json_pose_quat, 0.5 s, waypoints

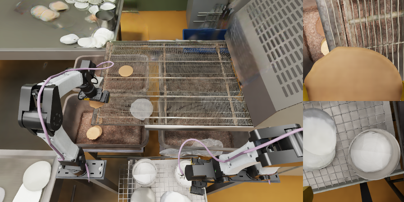R -12 -128 -71, 4 27 -96, 99 -13 1, 94. L 332 347 54, 16 -1 -99, -13 -99 -1, 84. Camera -160 38 845, 52 3 -85, 2 -100 -2
{"right": {"position": [-0.012, -0.128, -0.071], "rotation": [0.090, -0.745, -0.652, -0.107], "gripper": 0.094}, "left": {"position": [0.332, 0.347, 0.054], "rotation": [0.001, -0.995, 0.068, -0.078], "gripper": 0.084}}

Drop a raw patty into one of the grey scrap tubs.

{"left": {"position": [0.326, 0.456, 0.039], "rotation": [0.007, -0.995, -0.040, -0.089], "gripper": 0.083}}
